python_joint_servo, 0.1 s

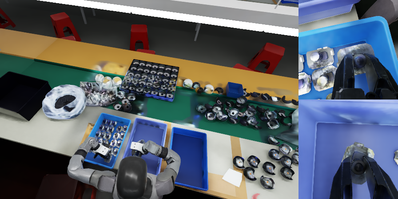R joints -58 -28 44 -25 33 85 34, 220 19 82, 1 49 -87, 99 -10 -4, 15. L joints -38 83 -50 16 -29 -36 -85, 184 212 82, -27 -51 -81, -89 46 1, 15. Camera -130 -46 1120, 62 0 -79, 5 -100 3
right.servo_j([-1.016, -0.496, 0.775, -0.436, 0.569, 1.484, 0.596])
right.gripper.move(0.015)
left.servo_j([-0.661, 1.453, -0.872, 0.287, -0.515, -0.620, -1.487])
left.gripper.move(0.015)

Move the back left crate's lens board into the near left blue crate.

right.servo_j([-1.007, -0.478, 0.819, -0.398, 0.539, 1.421, 0.582])
right.gripper.move(0.000)
left.servo_j([-0.655, 1.422, -0.882, 0.365, -0.503, -0.674, -1.482])
left.gripper.move(0.000)
